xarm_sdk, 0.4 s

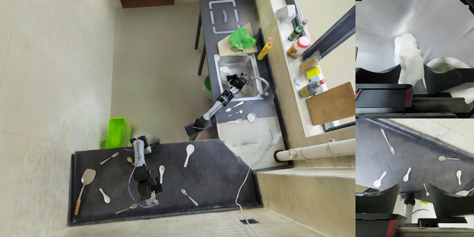R 273 -277 324, 50 -2 -87, -3 -100 0, 87. L -345 769 -127, -89 26 -38, 46 56 -69, 63. Camera 242 -78 1632, -23 11 -97, 42 91 0
right.set_servo_cartesian([273.2, -277.3, 324.0, 179.9, -30.1, -1.8])
right.set_gripper_position(850)
left.set_servo_cartesian([-345.5, 769.2, -126.6, -118.6, -38.4, 92.3])
left.set_gripper_position(620)

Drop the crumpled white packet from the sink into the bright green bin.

right.set_servo_cartesian([273.2, -277.1, 324.1, 179.9, -30.2, -1.7])
left.set_servo_cartesian([-348.4, 766.9, -129.2, -119.8, -38.6, 92.9])
left.set_gripper_position(230)
